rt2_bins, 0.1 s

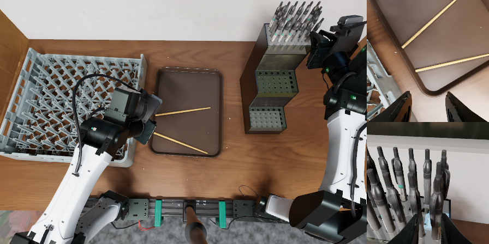R 460 -334 398, 97 15 -20, 16 -99 0, 18. L 257 136 234, 40 -27 -88, -56 -83 1, 29. Camera 24 19 906, 34 1 -94, 2 -100 -1

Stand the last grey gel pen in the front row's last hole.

0 114 138 129 128 128 129 186 128 128 128 128 128 128 174
